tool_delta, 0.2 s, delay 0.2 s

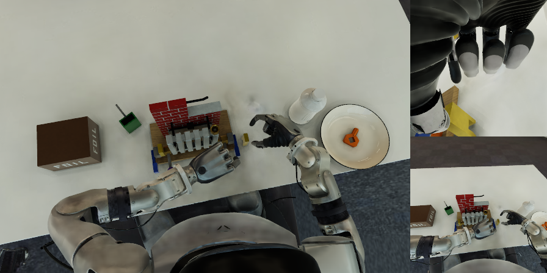R 127 660 200, -70 71 -4, 5 -1 -100, 42, tips -9 -64 139, -9 -120 138, 3 -76 82, 19 -75 79, 34 -83 75. L 46 658 125, 25 90 37, 88 -37 29, 45, tips -13 69 135, -14 127 132, 1 81 78, 15 83 79, 31 83 74. Camera 718, 0 96 28, 100 0 0

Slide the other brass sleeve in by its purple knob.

R496504506498499499498 L500490510500502501505i500500500
